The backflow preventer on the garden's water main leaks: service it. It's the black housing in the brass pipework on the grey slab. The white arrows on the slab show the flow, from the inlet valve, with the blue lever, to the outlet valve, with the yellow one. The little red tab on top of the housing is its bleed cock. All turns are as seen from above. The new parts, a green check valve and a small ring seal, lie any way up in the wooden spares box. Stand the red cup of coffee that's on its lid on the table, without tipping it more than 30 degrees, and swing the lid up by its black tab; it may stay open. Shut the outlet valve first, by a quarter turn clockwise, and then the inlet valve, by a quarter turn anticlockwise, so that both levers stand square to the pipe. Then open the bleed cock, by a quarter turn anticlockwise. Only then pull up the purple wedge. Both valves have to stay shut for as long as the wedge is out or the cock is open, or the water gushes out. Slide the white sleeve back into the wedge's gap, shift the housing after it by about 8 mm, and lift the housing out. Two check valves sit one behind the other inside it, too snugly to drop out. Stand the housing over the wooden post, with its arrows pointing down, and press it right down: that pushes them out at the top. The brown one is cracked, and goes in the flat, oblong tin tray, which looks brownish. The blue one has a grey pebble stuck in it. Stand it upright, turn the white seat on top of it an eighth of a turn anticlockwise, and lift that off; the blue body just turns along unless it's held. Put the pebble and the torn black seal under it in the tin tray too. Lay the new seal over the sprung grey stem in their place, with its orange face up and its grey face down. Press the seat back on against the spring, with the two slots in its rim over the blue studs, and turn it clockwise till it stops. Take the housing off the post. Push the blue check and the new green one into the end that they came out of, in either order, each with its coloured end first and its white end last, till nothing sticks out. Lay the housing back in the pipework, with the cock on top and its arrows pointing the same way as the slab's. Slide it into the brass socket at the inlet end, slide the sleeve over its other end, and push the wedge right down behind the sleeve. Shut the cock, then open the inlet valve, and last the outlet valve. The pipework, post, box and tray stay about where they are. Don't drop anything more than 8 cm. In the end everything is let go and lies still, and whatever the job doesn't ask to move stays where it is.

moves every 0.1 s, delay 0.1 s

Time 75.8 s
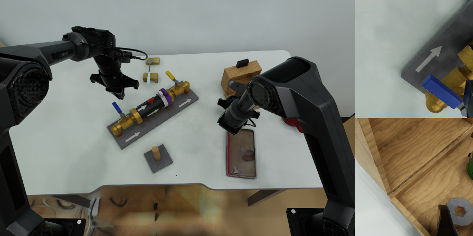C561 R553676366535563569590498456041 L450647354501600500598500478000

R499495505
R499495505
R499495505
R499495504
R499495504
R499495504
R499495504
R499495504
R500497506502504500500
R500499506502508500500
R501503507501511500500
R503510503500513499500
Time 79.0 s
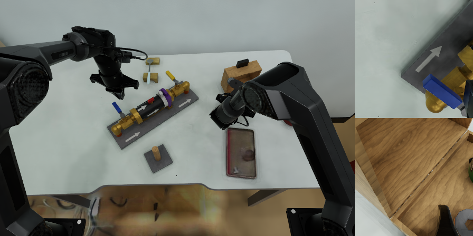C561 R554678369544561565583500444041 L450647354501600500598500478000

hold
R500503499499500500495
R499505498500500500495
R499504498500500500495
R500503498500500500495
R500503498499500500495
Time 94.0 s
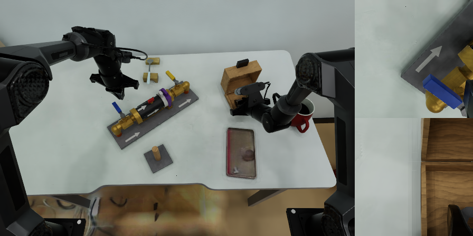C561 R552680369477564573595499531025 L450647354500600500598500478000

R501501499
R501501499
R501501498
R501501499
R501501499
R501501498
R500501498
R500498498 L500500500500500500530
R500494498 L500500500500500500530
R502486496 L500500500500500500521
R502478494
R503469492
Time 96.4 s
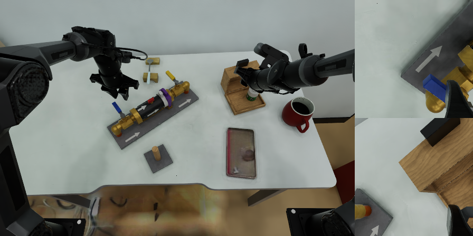C561 R548647366486581556587537468025 L450647354500600500598500478029

R449524459464519528500
R444526454462515526500
R439524452462514528500
R434518453462513529500
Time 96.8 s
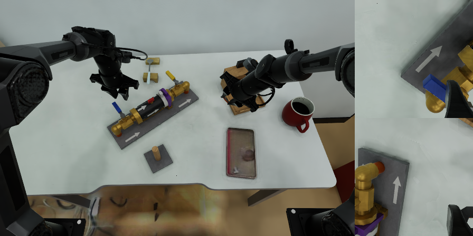C561 R531654352468591525565540435025 L450647354500600500598500478029

R432514455463512530500
R430509460463511530500
R429506464463511531500
R433509472465511530500 L508500501502507500500
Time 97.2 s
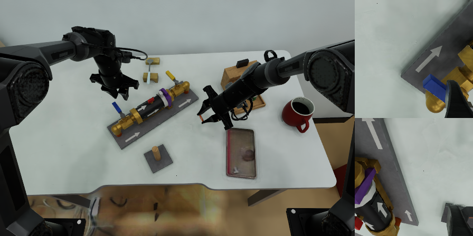C561 R510660338442581495543525413025 L450647354500600500598500478029

R437513479466512530500 L516499503503514500500
R455521488475510522500 L532498506506529500500
R471526494483507515500 L544497509509540500500
R486525498492503507500 L551498511511546500500
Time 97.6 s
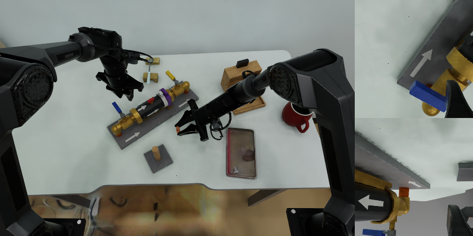C561 R492667331421557480527503404025 L456646354501600502592500461029

R493521500497501504500 L552499511512547500500
R496513500 L538503510509535500500
R497507500 L524507508507524501500
R497502500 L511506506504512500500
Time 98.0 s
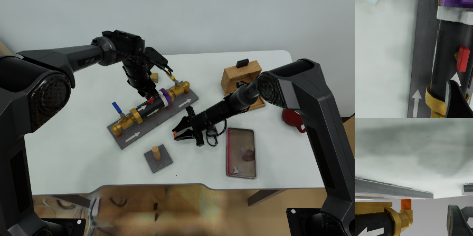C561 R490674331418554479525500403025 L471647356505599510565505424029

R498499500 L504503505502506500500
R498497499 L502501504502503500500
R498497499 L501500503
R498497499 L501500502
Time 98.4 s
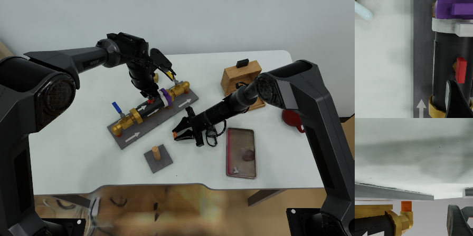C561 R490675331418553479525500403025 L472648357505599512560506420029

R498497499 L501500502
R498497499 L501500502
R498497499
R498498499
R499498499
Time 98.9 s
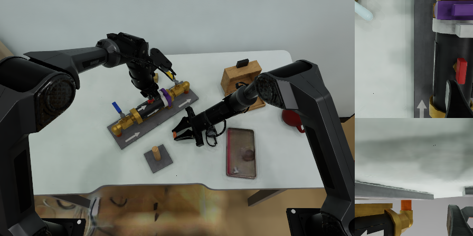C561 R490675331418553479525500403025 L472648357506599512560506420029

L501500502
hold
hold
hold
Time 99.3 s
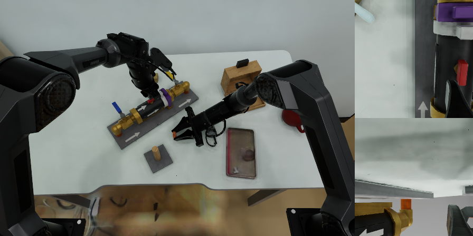C561 R490674331418552479525500403025 L472648357506599513560507420029

hold
hold
R500500500500500500521 L499503499
R500500500500500500521 L499506499
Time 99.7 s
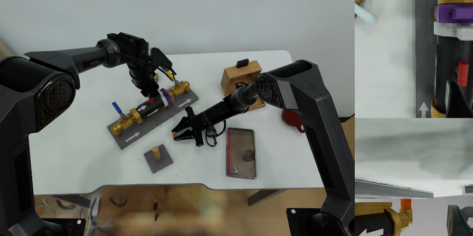C561 R490674331418552479525500403029 L472648358506599513559507420029

R500500500500500500512 L500513500
L499519499
L499524498
L498524498
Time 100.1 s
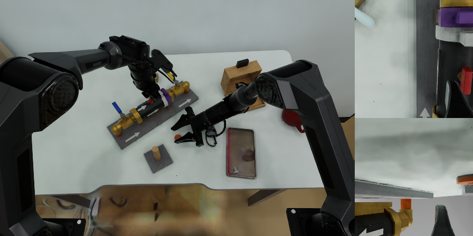C561 R490674331417552479525500403045 L473651358506599514559508420029

R501495500 L498520498
R502490500 L498515498
R504477500 L498509498
R506467500 L498505498
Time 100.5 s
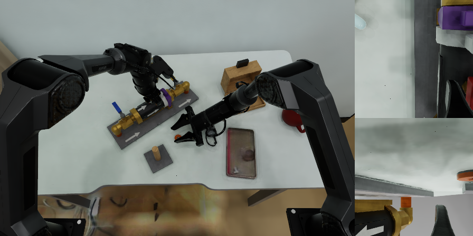C561 R490673331417552479525501403045 L473657358506599514559507420029

R515462497500500497500 L498503498
R524462493500501495500 L497503498
R543466486501503489500 L498502498
R558470482502504484500 L498502498
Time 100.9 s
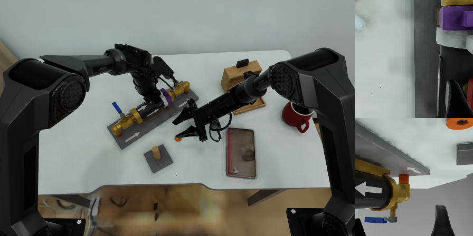C561 R493660329418553479525501403045 L473657358506599514559507420029

R567474479503505481500 L498502498
R570475478504505480500 L498502498
R559481482503505483500 L498502498
R547486486502504486500 L498502498
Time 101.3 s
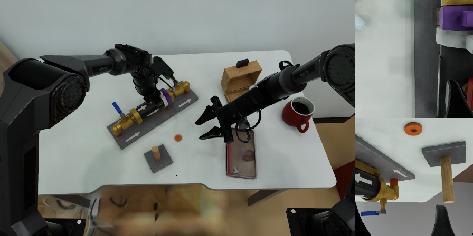C561 R512649323428567484521500402045 L473657358506599514559507420029

R529495493501502491500 L498501499
R517500497501501494500
R509503500501501496500
R507503501501501497500
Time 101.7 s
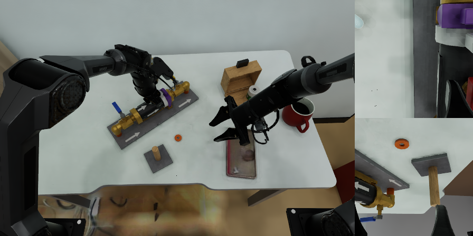C561 R520646320433573486519499402045 L473658358506599513559507420029

R506503501
R506503501
R506503501
R506503501
R506503501
R506503501
R505502502
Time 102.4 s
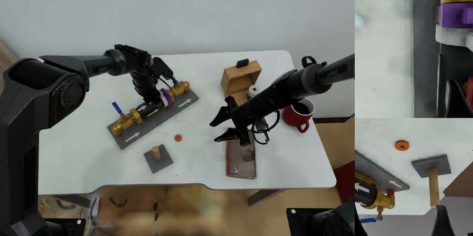C561 R521646320433573487519499402045 L473658358506599513559507420029

R504501501
R502500501
hold
hold
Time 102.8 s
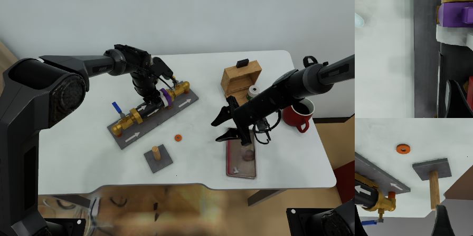C561 R521646320434574487519500402045 L472658358506599513559507420029

hold
L500500500500500500470
L500500500500500500470
L500500500500500500484
L500500500500500500493
